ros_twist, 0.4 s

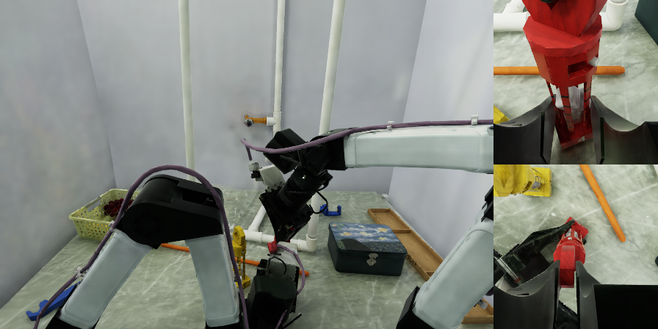R 193 -74 156, 37 35 -86, 69 -72 1, 12. L 194 -77 38, 97 -23 -6, -23 -97 -2, 31. Camera -321 -11 520, 94 3 -35, 3 -100 0

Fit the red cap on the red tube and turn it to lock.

right_twist: {linear: {x: -0.001, y: -0.003, z: -0.001}, angular: {x: 0.00, y: 0.01, z: -0.73}}
right_gripper: {position: 0.000}
left_twist: {linear: {x: 0.000, y: 0.000, z: 0.000}, angular: {x: 0.00, y: 0.00, z: 0.00}}
left_gripper: {position: 0.026}
